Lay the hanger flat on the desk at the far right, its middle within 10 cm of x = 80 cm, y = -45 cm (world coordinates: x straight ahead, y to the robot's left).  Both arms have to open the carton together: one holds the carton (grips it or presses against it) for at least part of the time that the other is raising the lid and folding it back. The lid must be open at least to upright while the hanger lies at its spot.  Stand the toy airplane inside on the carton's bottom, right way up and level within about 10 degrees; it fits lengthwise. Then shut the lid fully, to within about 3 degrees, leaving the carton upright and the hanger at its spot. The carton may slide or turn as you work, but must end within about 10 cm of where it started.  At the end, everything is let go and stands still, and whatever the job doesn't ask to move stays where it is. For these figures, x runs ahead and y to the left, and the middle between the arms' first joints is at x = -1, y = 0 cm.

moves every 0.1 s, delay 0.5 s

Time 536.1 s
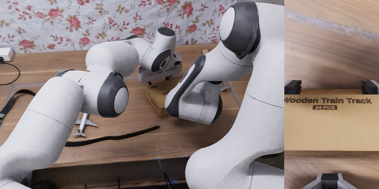C544 R546714445486593533592500540000e566577374 L517710487494599513592501539078e463627380

hold
hold
hold
L499499498
L499500498
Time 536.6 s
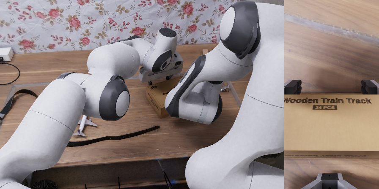C544 R546714445486593533592500540000e566577374 L518711489493599515592500539078e464629380

L499500498
L499500498
L499500498
L499500498
L499500498
L499500498
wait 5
L500498499
L500498500
R494500513 L504497491494500497500
R489499526 L508497481489500495500
R488499528 L509499482489500495500
R488500526 L507501487493501495500
R493503517 L504504493496502496500
R497505510 L502505496497502496500
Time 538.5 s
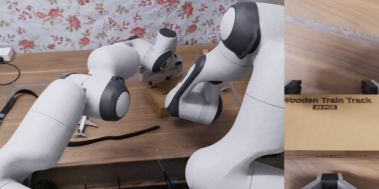C544 R546714445486593533592500540000e566577374 L518711488493599515592501540078e464630380

R498502508 L504505495497502496500
R498499507 L505505496497502497500
R499492506 L505504496497502497500
R499486506 L505504496497502497500
R499477506 L505504496497502497500
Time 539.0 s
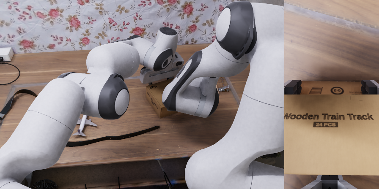C544 R543712450485593532591500541000e564577374 L519711485494600507591502541078e464629380

R499469506 L505504496498502497500
R498461508 L505504496498502498500
R496456511502502500500 L505504496499502498500
R495454514502502500500 L505504496
R493454517503502500500 L505504496
R492457519503502500500 L506504496
R492462520503502501500 L506504496
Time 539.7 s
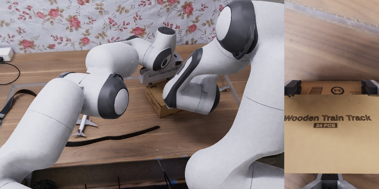C544 R544707450485594531591501541000e563574370 L519711484496600506591501541078e463629380

R493468518503502501500 L506502497
R494472516502502501500 L505501498
R498474506 L504498499
R502474496 L503495501501501500500
R507481485 L501495503
